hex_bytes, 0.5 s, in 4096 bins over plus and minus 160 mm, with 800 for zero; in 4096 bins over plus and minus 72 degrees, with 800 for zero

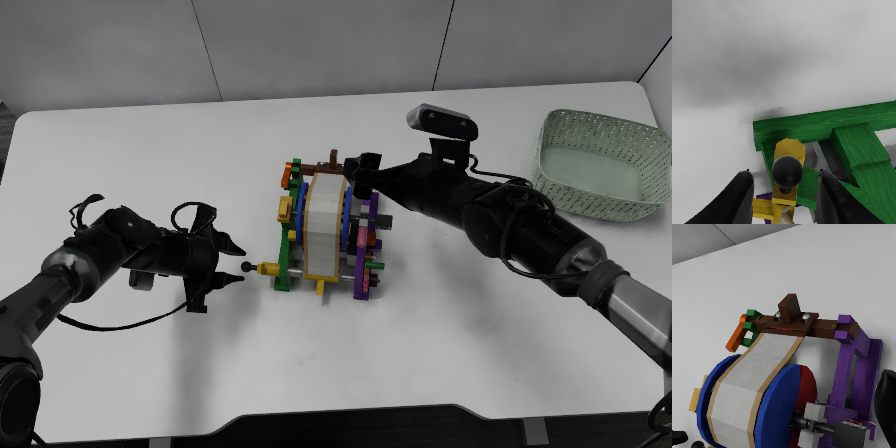R 52 632 375, -47 63 61, 85 51 13, 99. L -163 765 299, 46 87 19, 6 -25 97, 28. Camera 861, -2 90 43, 100 2 0

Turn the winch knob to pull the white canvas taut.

8037FD7FF8018017FC0018067F78A0800800800B86
